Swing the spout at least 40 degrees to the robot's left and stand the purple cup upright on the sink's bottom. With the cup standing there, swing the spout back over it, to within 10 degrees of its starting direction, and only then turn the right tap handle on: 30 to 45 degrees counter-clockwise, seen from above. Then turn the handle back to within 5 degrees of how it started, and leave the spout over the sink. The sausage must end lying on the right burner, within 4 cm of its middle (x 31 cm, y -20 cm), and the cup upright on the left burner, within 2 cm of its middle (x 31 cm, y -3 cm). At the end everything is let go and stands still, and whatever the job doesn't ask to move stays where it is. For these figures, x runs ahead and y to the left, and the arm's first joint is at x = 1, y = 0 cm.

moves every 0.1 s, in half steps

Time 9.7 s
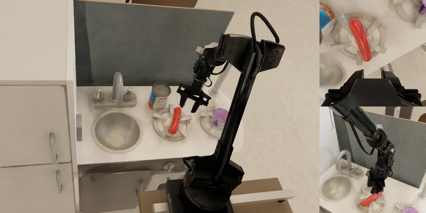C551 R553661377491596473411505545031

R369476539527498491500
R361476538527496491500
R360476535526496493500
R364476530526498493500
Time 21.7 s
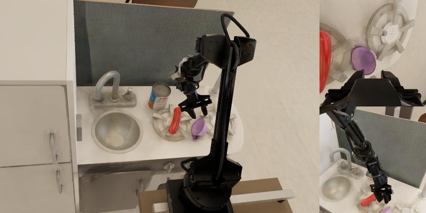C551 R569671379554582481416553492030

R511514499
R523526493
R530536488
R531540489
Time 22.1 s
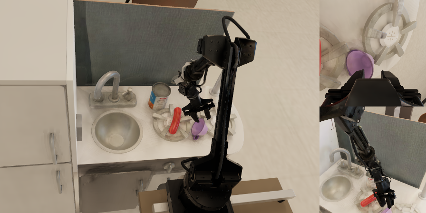C551 R574675378555582481416554489030

R524534489
R517526491
R509516495
R505510497
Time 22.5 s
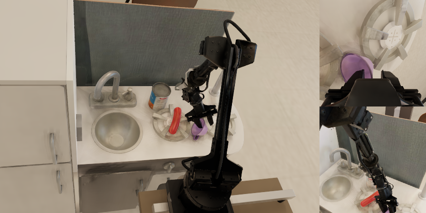C551 R577680377555581480416554490030

R501506498503502500471
R500502500503502500471
R499500502502500501485
R496504499
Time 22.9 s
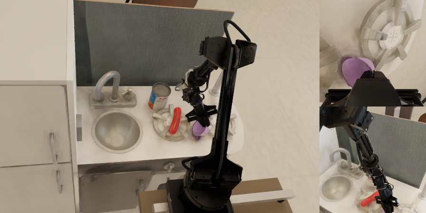C551 R577680377555581481417554490005

hold
hold
R498486499
R498472499502502501497
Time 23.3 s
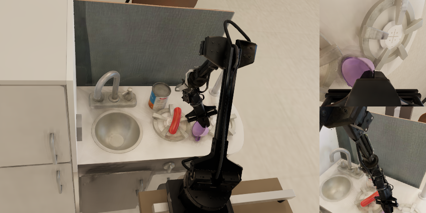C551 R577680376555581480416554490005

R492456501508506512497
R484444508514510524497
R480444512521514532497
R479450511524516537497
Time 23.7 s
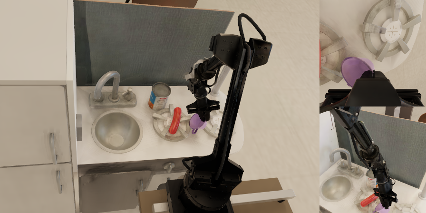C551 R573671377537592484407538501005

R485464506517514526497
R492472507512510517497
R495486503507504511497
R500494503
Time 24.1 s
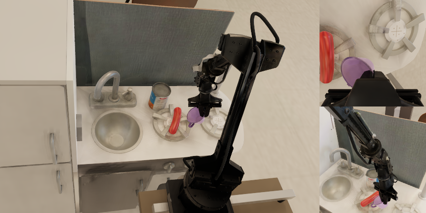C551 R571667377526596489404527508005

hold
hold
hold
hold
hold
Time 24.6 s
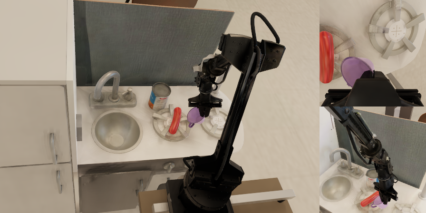C551 R571667377526596489404527508005

hold
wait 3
R482496496502506501497
R465492495505510504497
R427488486509520507497
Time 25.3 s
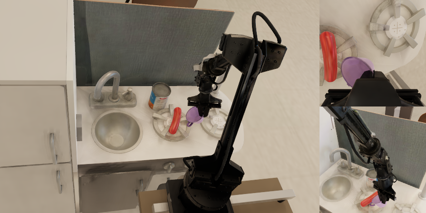C551 R568666376522597489405524518005

R392484481511528511497
R372486481512528514497
R369490478512528514497
R369498475512530514497
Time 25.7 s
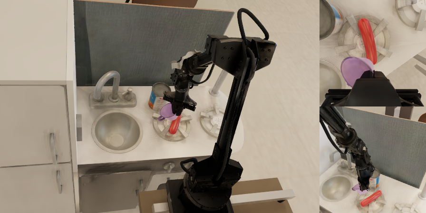C551 R545663373511599494412512545005

R367506474512530514497
R367516471509530515497
R368524470508528516497
R390552472503520512497
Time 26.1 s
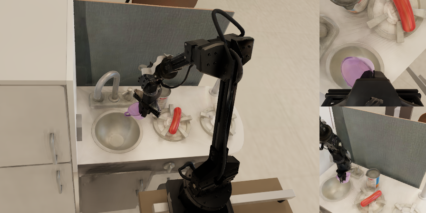C551 R521666369499600502426498568005

R412578476500514510497
R445606482499508504497
R471622485
R489600489
